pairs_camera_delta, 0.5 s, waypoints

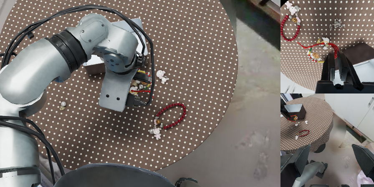R 288 124 511, -23 -63 74, 97 -18 15, 82. L -34 -34 679, -1 26 97, -96 -27 6, 5. Camera 718, 0 -25 -97

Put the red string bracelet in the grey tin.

R: position x=+0 y=+0 z=+0 | L: position x=-5 y=-14 z=-20 rotation rx=+1.5 ry=-0.3 rz=-3.6 grip=-5
